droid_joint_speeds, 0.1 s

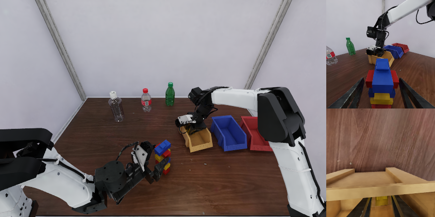R joints 28 133 107 -56 -17 -77, 401 -132 27, -1 32 -95, 96 26 8, 36. L joints -72 107 28 77 -27 -1, 203 18 130, 70 -71 -4, -71 -70 0, 71. Camera -80 6 575, 77 0 -63, 0 -100 0

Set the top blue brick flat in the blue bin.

[0.00, -0.16, 0.05, -0.03, 0.00, 0.00, 0.56, 0.00, 0.00, 0.00, 0.00, 0.00, 0.00, 0.23]
